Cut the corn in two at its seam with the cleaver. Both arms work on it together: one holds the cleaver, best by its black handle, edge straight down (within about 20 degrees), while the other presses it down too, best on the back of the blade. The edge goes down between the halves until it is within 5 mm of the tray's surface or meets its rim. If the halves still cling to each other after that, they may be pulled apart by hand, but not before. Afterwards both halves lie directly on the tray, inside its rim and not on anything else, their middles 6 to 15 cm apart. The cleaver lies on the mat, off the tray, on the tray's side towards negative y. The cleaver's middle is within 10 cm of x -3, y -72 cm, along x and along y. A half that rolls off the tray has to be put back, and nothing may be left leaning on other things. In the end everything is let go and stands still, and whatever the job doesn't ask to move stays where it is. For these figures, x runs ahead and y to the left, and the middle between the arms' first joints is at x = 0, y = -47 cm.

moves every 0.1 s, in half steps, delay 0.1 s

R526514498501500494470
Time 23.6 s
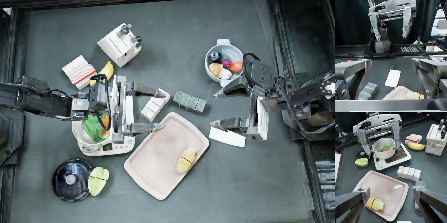C574 R525652297416553508480482404065 L499652296600502498502502600065

R555528495501500488470
R565532492501500488483
R565538492501500488500
R565546494501500488500
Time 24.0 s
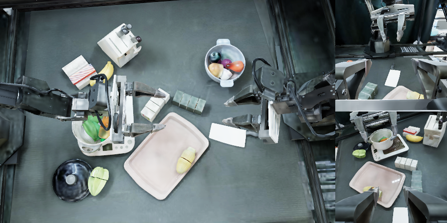C574 R534656296419558508479484403036 L499652296600502498502502600065

R559548495501500488500
R557552495501500488500
R557556495501502488500
R553554495501500490500
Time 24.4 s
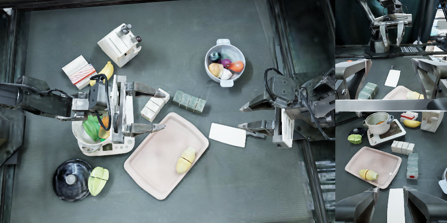C574 R545665295424564508478486403036 L499652296600502498502502600065

R551558497503500490500
R552562499503500488500
R548560498503500488500
R544566500505500488500
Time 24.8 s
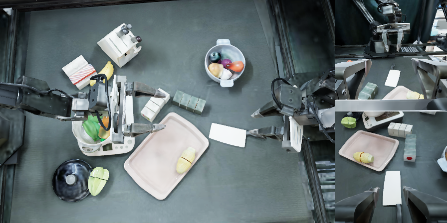C574 R554675293428569508477487403036 L499652296600502498502502600065

R542568502505500486500
R538564501505500488500
R526544502505500492500
R516538501505500492500
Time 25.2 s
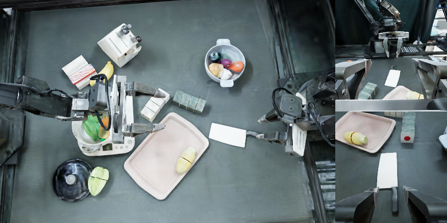C574 R561685293433574509476490403036 L499652296600502498502502600065

R510536503505500494500
R510538503503500494500
R508532505503500494500
R506526505
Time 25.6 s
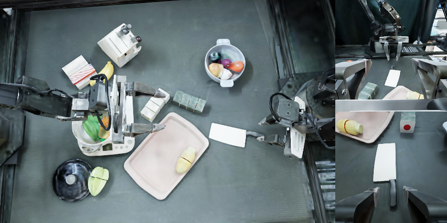C574 R563691292436576509476492403036 L499652296600502498502502600065

R504522504
R503520506504500496500
R506520505
R505520507
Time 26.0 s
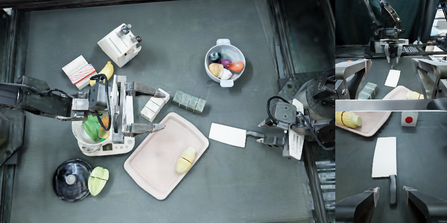C574 R564695292437578509477493403036 L499652296600502498502502600065

R503516506502502498500
R501510506
R501506506
R501504508
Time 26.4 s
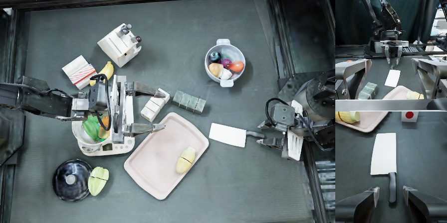C574 R564697292438578509477493403036 L499652296600502498502502600065

R501504508
R501504508
R499502506
hold
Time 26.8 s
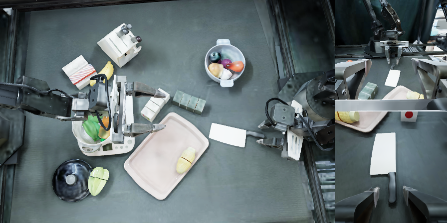C574 R564697292438578509477493403036 L499652296600502498502502600065

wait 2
R498508504
R492514501
R494518501
R498516500
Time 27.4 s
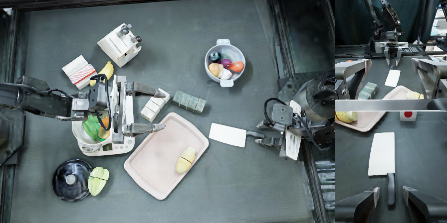C574 R564698293438578510476493403036 L499652296600502498502502600065

R500512498
R500512500
R500510500500498500491
R500508500500498500491
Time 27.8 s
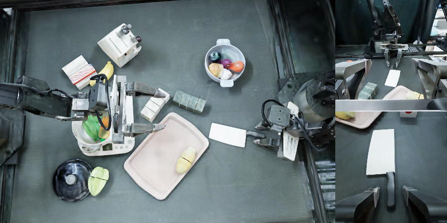C574 R563701292438578510476493403034 L499652296600502498502502600065

R502504502502500498468
R503504506502500498472
R505506509502502498486
R505506507500502498486
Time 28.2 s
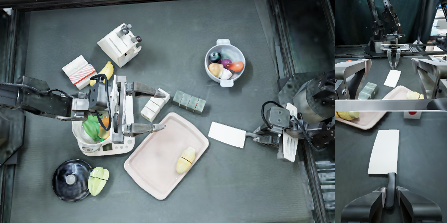C574 R563701291437577508478492403015 L499652296600502498502502600065

R505506509502502496486
R505490509
R505474509
R504448504
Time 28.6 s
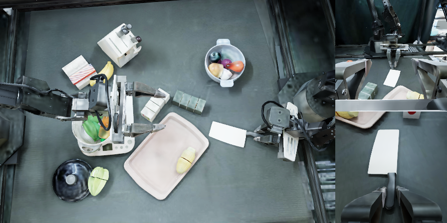C574 R563700293438578510478495403015 L499652296600502498502502600065

R500430500
R499448492494504501490
R499472490494504501490
R497486488
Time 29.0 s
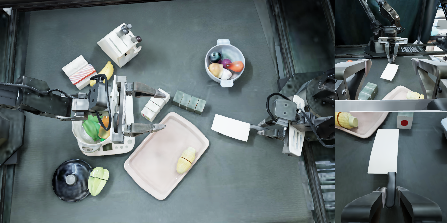C574 R564692295439578512476496403015 L499652296600502498502502600065

R495490486
R495492486
R495492486
R497494490
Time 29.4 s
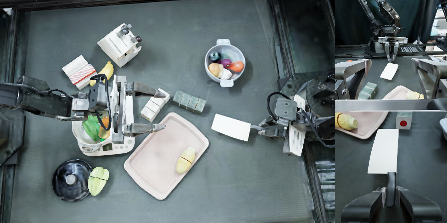C574 R564692294439578511476495403015 L499652296600502498502502600065

R499496492
R498496496
hold
hold
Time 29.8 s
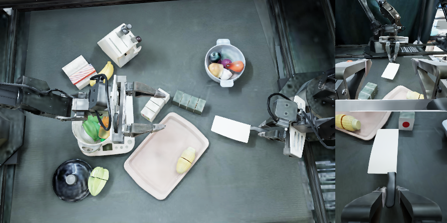C574 R564691293439578510476494403015 L499652296600502498502502600065

hold
hold
R498480498515502491490
R496462498528502482490
R487452493536504479490
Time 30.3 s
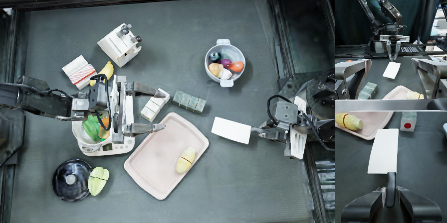C574 R563689292441579513478500402015 L499652296600502498502502600065

R483454490538506479490
R475458484538506479490
R470460477538506477490
R462464472538506477490
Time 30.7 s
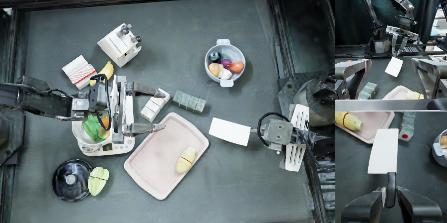C574 R560680290451581533480527406015 L499652296600502498502502600065

R461466470536506479490
R455470466536504479490
R453470464538504481490
R451474461538506479490 L502510478501504510460
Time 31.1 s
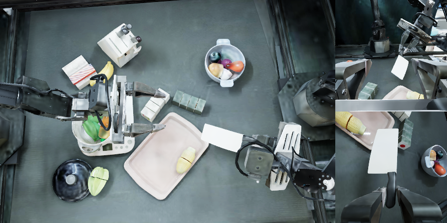C574 R553674283463576553485551415015 L499652296600502498502502600065

R449476461538506479490 L504520454502510518460
R449480461538506481490 L508522438504514522460
R449482461538504481490 L508520438504514520468
R449484463538504481490 L507522446504512520480
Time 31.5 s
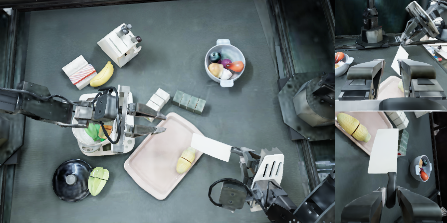C574 R545671275473565571493572431015 L499658289599514493507501600011

R451486465538504481490 L507526448504512520500
R455490470538504483490 L508534453504512520500
R458490472536504483490 L508542457504512522500
R473488484523504492490 L509528473503508514500
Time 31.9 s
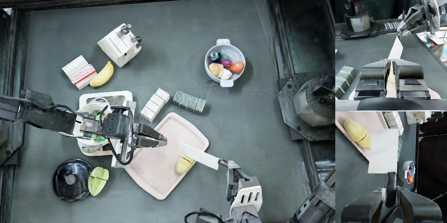C574 R537670268481549585505587451015 L500665280595528486515500599000

R479490488521502494490 L508526483503508512500
R481490490521502492490 L507528487503506512500
R481490490521502492490 L507528491503506512500
R486488497514504497490 L505520492501504508500
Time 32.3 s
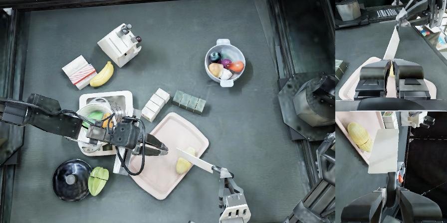C574 R533671265485537592512593464015 L500671276591537482520500598000

R486494497516504495490 L505504494
R486496497519502494490 L506494499
R488498497521502492490 L506492501
R492498501512502497490 L506492501
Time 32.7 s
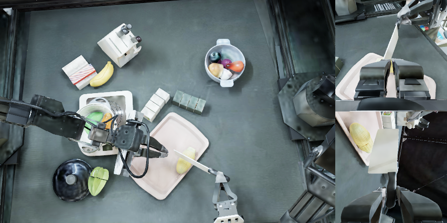C574 R531672263487527596518595476015 L500674275589540481521500598000

R496498504 L506492501
R497500506 L506492501
R496498504 L504494500
R497496506 L504496500
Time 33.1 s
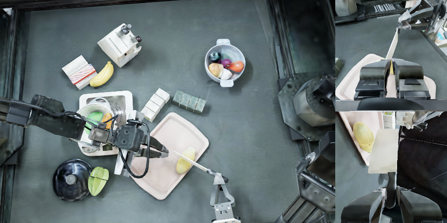C574 R531675263488522597521596480015 L500673275590540481521500598000

R497490506
R498488504
R499488506
R497488506
R498488504
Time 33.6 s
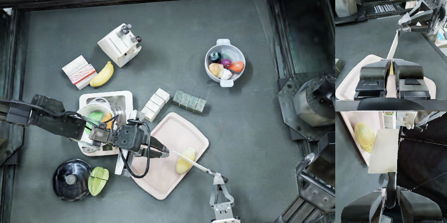C574 R531675263488522597520596480015 L501673275590540481521500598000

R500488504
R500488502
R500490502
R500490502
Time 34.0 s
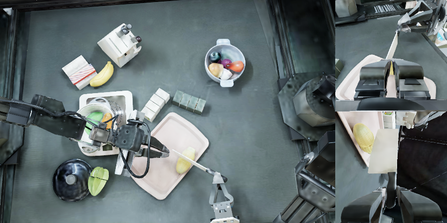C574 R530675263488523597519596480015 L501673275590540481521500598000

R500494502
hold
hold
hold
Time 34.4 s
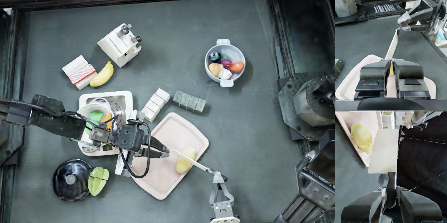C574 R530674264488523597519596479015 L501673275590540481521500598000

R502502502
R504504504
R502502504
hold
hold
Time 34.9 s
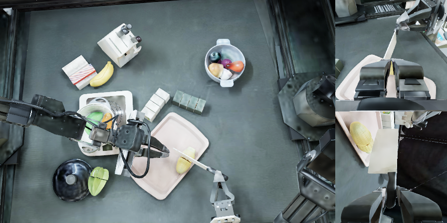C574 R531674264488523597518596480015 L501673275590540481521500598000

hold
R500504498
R500504498498498500490
hold
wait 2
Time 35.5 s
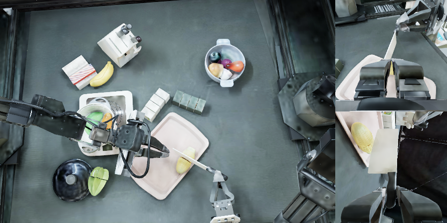C574 R531675264488523596519596479015 L501673275590540481521500598000

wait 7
R500504500
R500506500
R500510500
R500514500
R500514498
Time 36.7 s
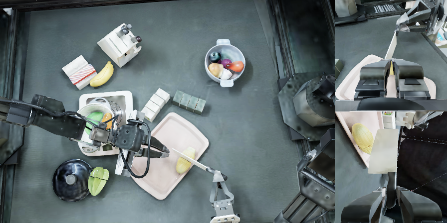C574 R530675264487524596518596478015 L501673275590540481521500598000

R500514498
R498514496
R497512494
R497512492
R495512489
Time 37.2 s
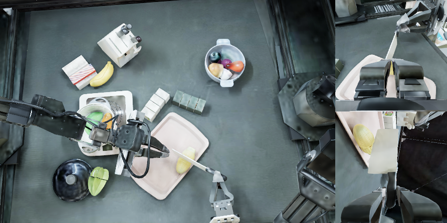C574 R530675264487524596518596478015 L501673275590540481521500598000

R497512492
R496512496
R498512496
R498512496
